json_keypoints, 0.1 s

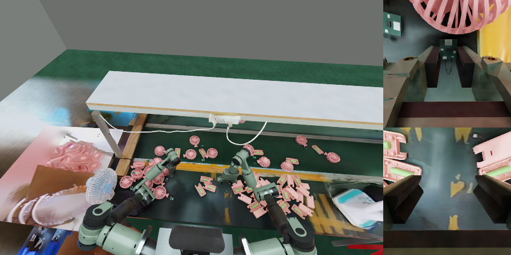R 400 -214 107, 0 1 -100, 0 -100 -1, 60. L 481 188 15, 1 0 -100, 98 -18 1, 19. Camera -57 21 1251, 64 3 -77, 8 -100 2
{"right": {"points": [399.9, -214.5, 227.4, 400.0, -173.6, 107.7, 399.6, -253.4, 107.1]}, "left": {"points": [480.6, 187.4, 135.1, 500.7, 184.2, 15.2, 462.1, 191.4, 15.0]}}

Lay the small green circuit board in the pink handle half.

{"right": {"points": [399.7, -214.4, 227.3, 399.7, -173.0, 107.6, 399.4, -253.8, 107.0]}, "left": {"points": [485.3, 187.0, 165.2, 499.9, 184.0, 45.3, 472.0, 190.3, 45.2]}}
